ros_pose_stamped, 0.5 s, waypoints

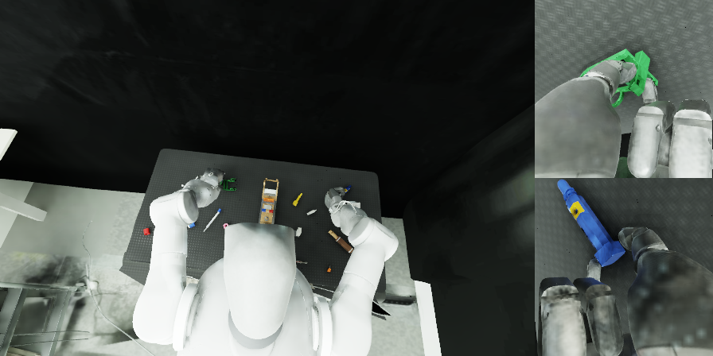R 560 -351 21, 54 -53 -65, -72 -69 -3, 37, tips -45 -74 198, -41 -117 197, -21 -77 97, -3 -80 91, 17 -87 79. L 565 248 30, 0 1 -100, 97 25 0, 13, tips -40 90 191, -40 110 192, -20 80 100, 0 82 92, 19 85 84. Camera 52 -12 1242, 43 2 -90, 10 -99 2
right_pose: {position: {x: 0.5599, y: -0.3506, z: 0.0209}, orientation: {x: 0.834, y: -0.362, z: 0.390, w: 0.149}}
right_gripper: {position: 0.0370}
right_thumb: {thumb_x: -0.0445, thumb_y: -0.0737, thumb_z: 0.1980}
right_index: {index_x: -0.0407, index_y: -0.1166, index_z: 0.1967}
right_middle: {middle_x: -0.0214, middle_y: -0.0768, middle_z: 0.0971}
right_ring: {ring_x: -0.0029, ring_y: -0.0801, ring_z: 0.0914}
right_little: {little_x: 0.0171, little_y: -0.0868, little_z: 0.0793}
left_pose: {position: {x: 0.5649, y: 0.2481, z: 0.0301}, orientation: {x: -0.613, y: -0.790, z: -0.004, w: 0.002}}
left_gripper: {position: 0.0133}
left_thumb: {thumb_x: -0.0402, thumb_y: 0.0896, thumb_z: 0.1906}
left_index: {index_x: -0.0399, index_y: 0.1096, index_z: 0.1916}
left_middle: {middle_x: -0.0203, middle_y: 0.0796, middle_z: 0.1004}
left_ring: {ring_x: 0.0000, ring_y: 0.0819, ring_z: 0.0916}
left_little: {little_x: 0.0189, little_y: 0.0854, little_z: 0.0839}

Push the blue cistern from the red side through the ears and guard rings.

right_pose: {position: {x: 0.5603, y: -0.3500, z: 0.0187}, orientation: {x: 0.836, y: -0.360, z: 0.388, w: 0.145}}
right_gripper: {position: 0.0392}
right_index: {index_x: -0.0406, index_y: -0.1165, index_z: 0.1966}
right_middle: {middle_x: -0.0214, middle_y: -0.0768, middle_z: 0.0970}
left_pose: {position: {x: 0.5644, y: 0.2487, z: 0.0301}, orientation: {x: -0.613, y: -0.790, z: -0.003, w: 0.005}}
left_gripper: {position: 0.0000}
left_thumb: {thumb_x: -0.0402, thumb_y: 0.0895, thumb_z: 0.1906}
